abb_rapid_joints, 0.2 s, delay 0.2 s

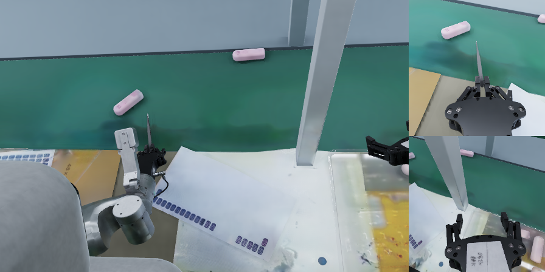R joints -21 42 56 -120 12 57 71, 366 -417 255, 76 33 -56, 41 -91 3, 70. L joints -23 26 71 -105 -56 -2 77, 454 89 44, 89 15 -43, 21 -97 9, 8. Camera 4 -198 830, 52 16 -84, 9 -99 -13
T_ROB_R: MoveAbsJ [-21.4,41.6,55.8,-119.6,12.3,56.9,70.9], vmax, fine, tool0;
T_ROB_R: g_MoveTo 69.8;
T_ROB_L: MoveAbsJ [-22.9,25.9,71.0,-105.5,-56.4,-1.6,77.2], vmax, fine, tool0;
T_ROB_L: g_MoveTo 7.8;

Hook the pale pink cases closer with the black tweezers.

T_ROB_L: MoveAbsJ [-17.3,22.4,70.1,-100.7,-48.0,2.0,73.8], vmax, fine, tool0;
T_ROB_L: g_MoveTo 0.0;
